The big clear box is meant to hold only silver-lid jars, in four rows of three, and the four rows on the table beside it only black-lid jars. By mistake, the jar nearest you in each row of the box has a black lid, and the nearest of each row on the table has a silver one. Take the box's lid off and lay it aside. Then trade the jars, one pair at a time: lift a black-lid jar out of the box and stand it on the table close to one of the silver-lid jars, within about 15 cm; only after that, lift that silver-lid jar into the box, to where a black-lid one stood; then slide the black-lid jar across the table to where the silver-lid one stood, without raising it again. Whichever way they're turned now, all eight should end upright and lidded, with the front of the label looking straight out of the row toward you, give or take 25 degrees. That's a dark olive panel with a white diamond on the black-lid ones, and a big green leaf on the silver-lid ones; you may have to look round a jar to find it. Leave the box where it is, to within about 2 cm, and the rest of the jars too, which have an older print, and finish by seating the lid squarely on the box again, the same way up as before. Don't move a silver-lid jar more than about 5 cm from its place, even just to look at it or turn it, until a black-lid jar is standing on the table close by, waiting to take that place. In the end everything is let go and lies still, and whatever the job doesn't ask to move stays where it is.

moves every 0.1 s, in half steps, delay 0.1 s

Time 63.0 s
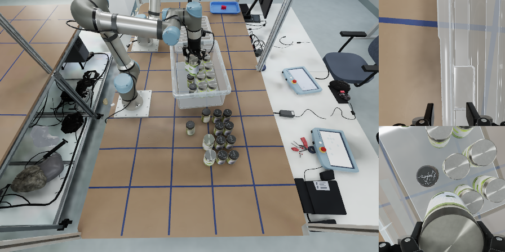C560 R506679474500600500593500464066 L499727736500600499510499401044

R450604699500576500490
R454632682500570500490
R463664646500556500490
R469688614500544500490
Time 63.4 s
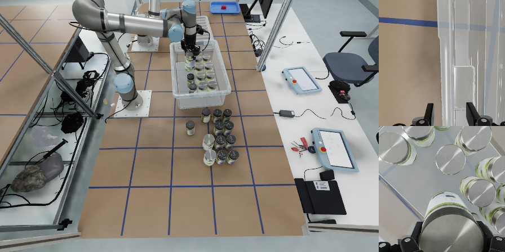C560 R500690499500600500577499436066 L499727736500600499510499401044

R479690576500528500490
R484686546500518502490
R490656524500510502490
R494628512
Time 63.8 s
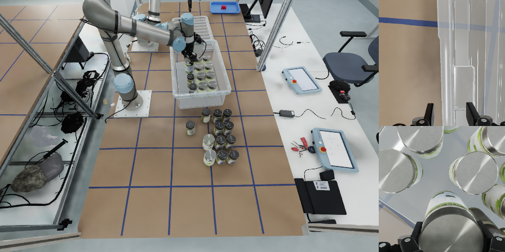C560 R498712510500600500567499426066 L499727736500600499510499401044

R496594506
R496570504
R496546502
R498528502
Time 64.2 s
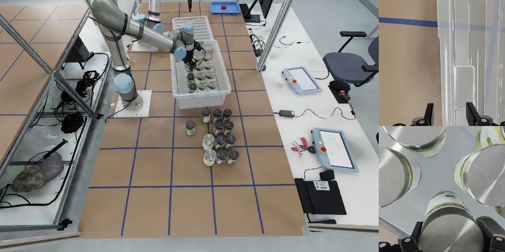C560 R497725511500600500566500425066 L499727736500600499510499401044

R498516500
R498510500
R498506500
R498506500
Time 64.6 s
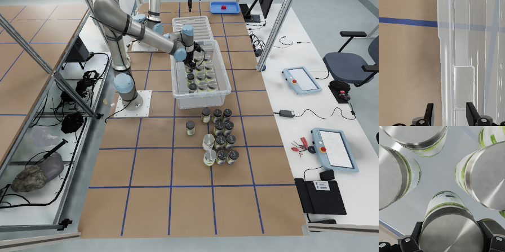C560 R497727511500600500566500425066 L499727736500600499510499401044

R498504500
hold
hold
hold
R500500500500500500514
